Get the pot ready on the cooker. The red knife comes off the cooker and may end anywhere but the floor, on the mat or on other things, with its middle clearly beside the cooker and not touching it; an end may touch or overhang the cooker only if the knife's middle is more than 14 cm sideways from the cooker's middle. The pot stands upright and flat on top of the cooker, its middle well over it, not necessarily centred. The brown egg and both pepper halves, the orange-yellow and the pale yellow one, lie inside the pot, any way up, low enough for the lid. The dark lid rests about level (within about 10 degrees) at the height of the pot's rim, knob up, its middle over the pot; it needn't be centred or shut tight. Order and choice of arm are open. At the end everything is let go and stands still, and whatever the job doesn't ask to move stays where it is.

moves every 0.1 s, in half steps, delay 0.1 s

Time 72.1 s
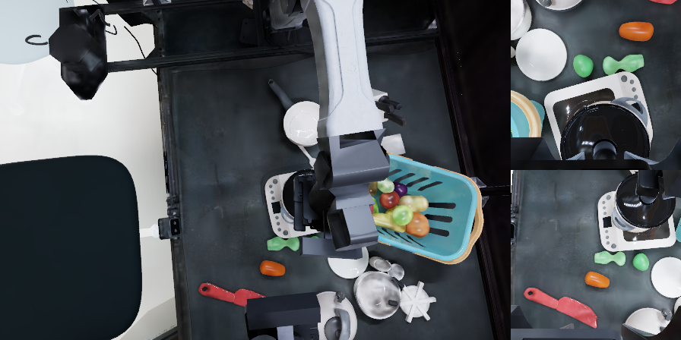C583 R511633200496590544599499511056 L530648254497595469400499506048

L500494500
L500492500
L500474500
L500454500
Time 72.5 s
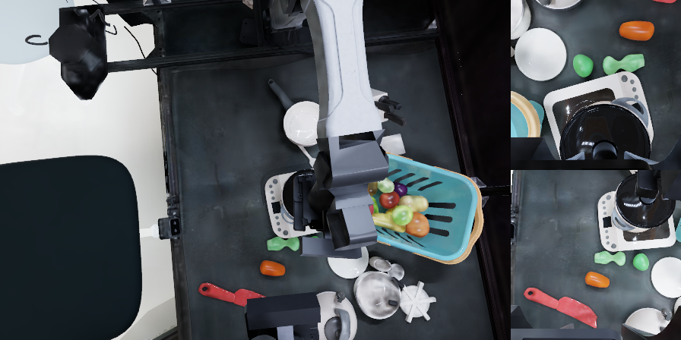C583 R511633200496590544599499511056 L530649254497595469400499506048

L497414511494500498500
L492376525490500499500
L483366562484500499500
L473368594481500501500
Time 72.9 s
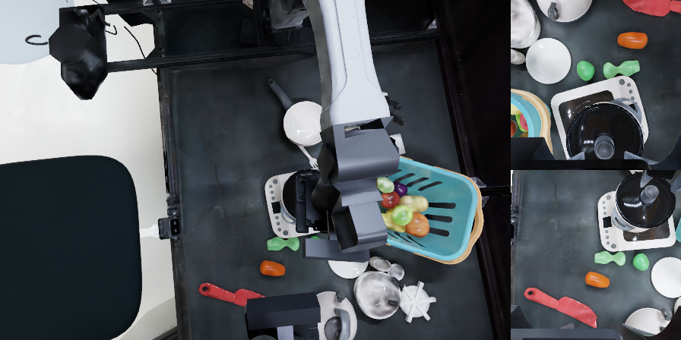C583 R511633200496590544599499511056 L530639254498593464400500506048

L473400596485500502500
L474438580491502503500
L480484546
L484514524511502505500
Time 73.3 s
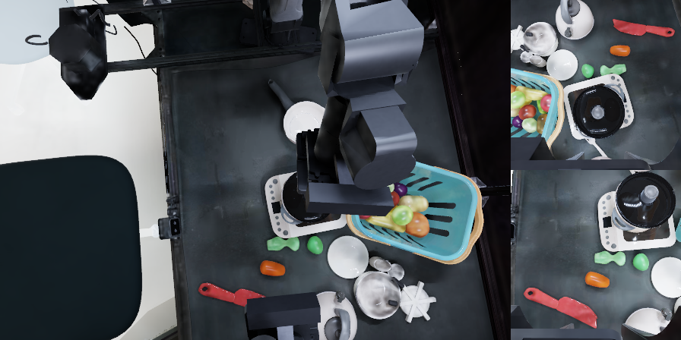C583 R511633200496590544599499511056 L528620265500587451400503505048

L488520511511502505500
L489516509511502505500
L489516509511502505500
L489516509511502503500
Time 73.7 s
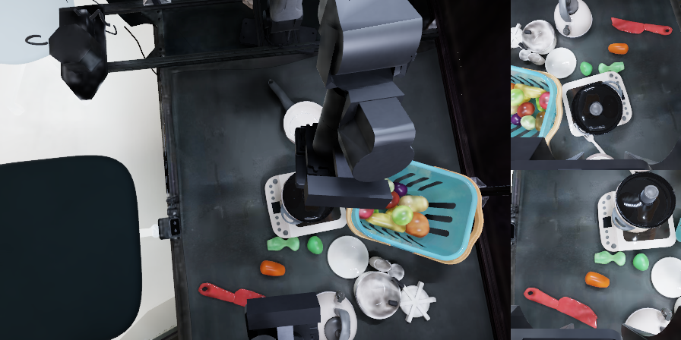C583 R511633200496590544599499511056 L527620267499587451400502505048

L491516508510502503500
L494514506508500502500
L498510501
L500506500
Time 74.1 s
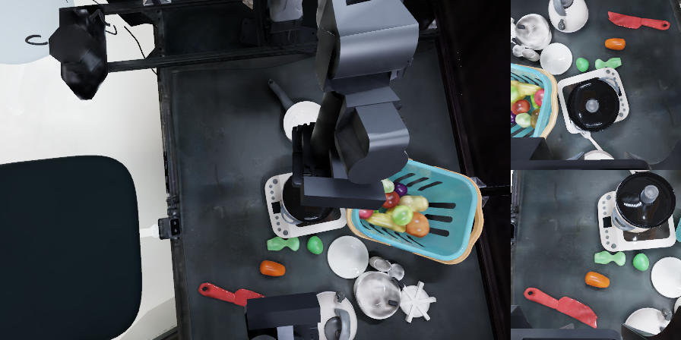C583 R511633200496590544599499511056 L526621268498589454400500506048

hold
hold
hold
hold
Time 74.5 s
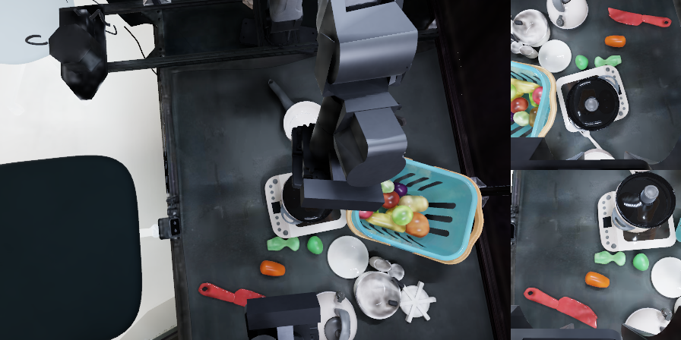C583 R511633200496590544599499511056 L526622268497589455400500506048

hold
hold
hold
hold
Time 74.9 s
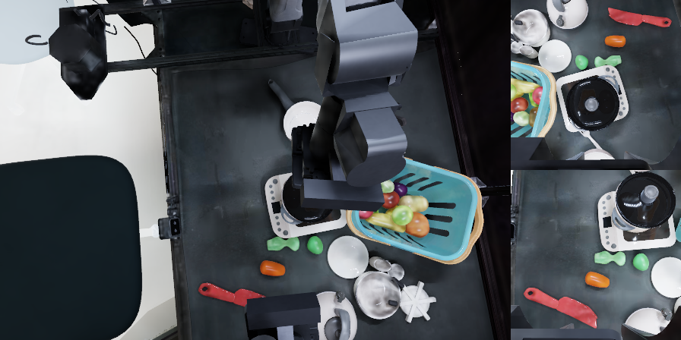C583 R511633200496590544599499511056 L526622268497589455400500506048

hold
hold
hold
hold
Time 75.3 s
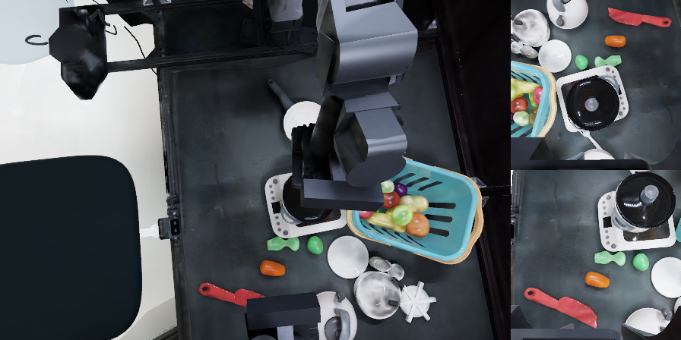C583 R511633200496590544599499511056 L526622268497589455400500506048

hold
hold
hold
hold
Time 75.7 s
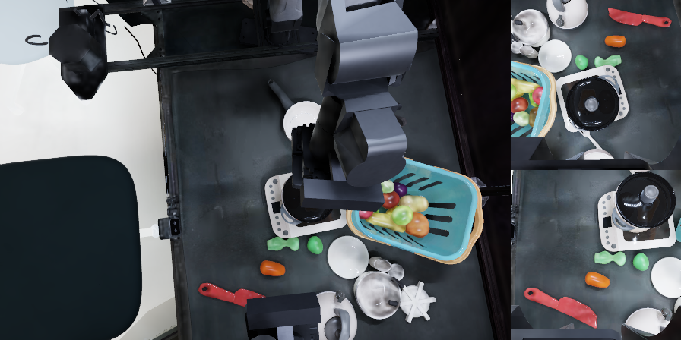C583 R511633200496590544599499511056 L526622268497589455400500506048

done
